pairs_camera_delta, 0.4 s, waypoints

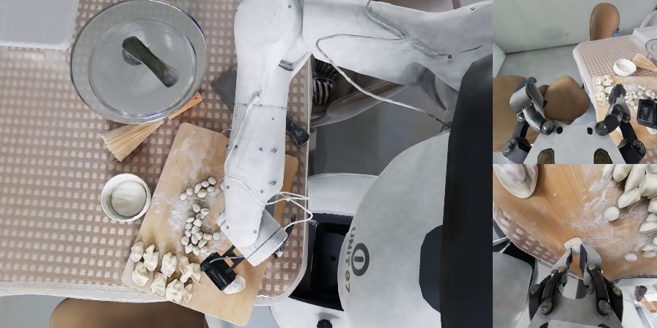R 9 152 878, 0 21 98, -68 -71 15, 13. L -141 361 641, -93 -23 30, 30 -93 20, 120. Camera 910, 0 -21 -98

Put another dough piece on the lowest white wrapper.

R: position x=+1 y=+1 z=+3 rotation rx=+0.3 ry=+0.1 rz=-0.3 grip=+13
